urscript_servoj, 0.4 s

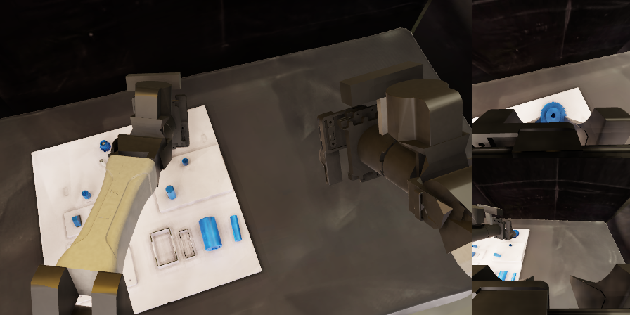R joints 0 72 71 -41 0 0, 339 -252 223, 75 0 -66, -1 -100 0, 74. L joints -25 143 121 -21 -7 -6, 573 -4 33, 70 -20 -68, -29 -96 -1, 49. Camera 139 -5 766, 41 -14 -90, -33 -94 0
servoj([-0.0076, 1.2607, 1.2473, -0.7077, -0.0007, 0.0009]) # right
rq_move(0) # right
servoj([-0.4424, 2.4912, 2.1066, -0.3699, -0.1197, -0.0968]) # left
rq_move(86) # left

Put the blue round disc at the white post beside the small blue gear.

servoj([-0.4390, 2.5246, 2.1527, -0.3615, -0.1135, -0.0856]) # left
rq_move(85) # left
